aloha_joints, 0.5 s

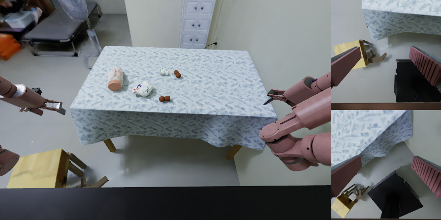R joints -57 103 153 -140 -23 136 -20, 442 -438 230, 31 1 -95, -64 -74 -22, 81. L joints -111 -74 100 -140 -30 135 -49, 443 442 223, 30 -1 -95, 1 -100 1, 81. Torso joints 108. Base. Head 0 52. Camera 60 0 722, 62 0 -78, -1 -100 0
[-1.940, -1.295, 1.741, -2.451, -0.519, 2.350, -0.849, 1.00, -0.987, 1.797, 2.676, -2.440, -0.400, 2.375, -0.348, 1.00, 0.108, 0.000, 0.000, 0.000, 0.000, 0.905]

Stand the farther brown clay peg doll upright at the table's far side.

[-1.940, -1.295, 1.741, -2.451, -0.519, 2.350, -0.849, 1.00, -0.987, 1.797, 2.676, -2.440, -0.400, 2.375, -0.348, 1.00, 0.108, 0.025, -0.001, 0.009, 0.000, 0.903]
